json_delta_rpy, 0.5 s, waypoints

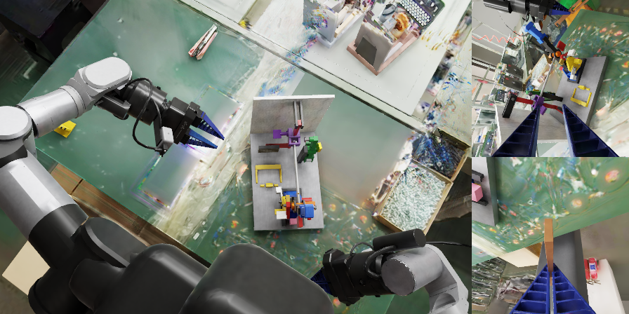R 190 -155 156, -31 36 -88, -55 -82 -14, 6. L 343 220 253, 9 -93 -34, -60 22 -77, 34. Camera 118 25 1130, 24 15 -96, 53 -85 0

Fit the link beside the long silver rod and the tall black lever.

{"right": {"position": {"x": 50.6, "y": 55.9, "z": 104.2}, "rotation": {"roll": 3.6, "pitch": -15.5, "yaw": 13.7}, "grip": 0.00}, "left": {"position": {"x": -17.5, "y": -29.9, "z": -14.6}, "rotation": {"roll": -16.2, "pitch": 22.6, "yaw": 11.1}, "grip": 0.39}}
